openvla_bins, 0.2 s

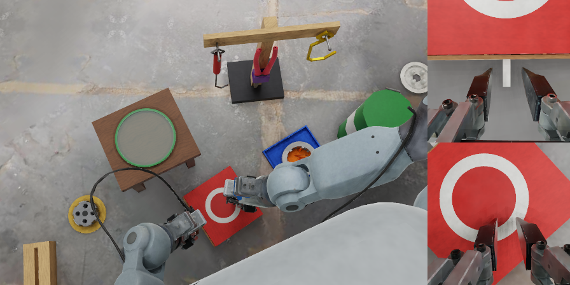R 58 152 1148, -35 19 92, 9 -97 23, 20. L -56 233 1157, 29 4 96, 55 81 -20, 30. Camera 1200, 0 -24 -97

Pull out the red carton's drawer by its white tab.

128 129 133 128 128 128 51 129 128 128 128 128 128 76
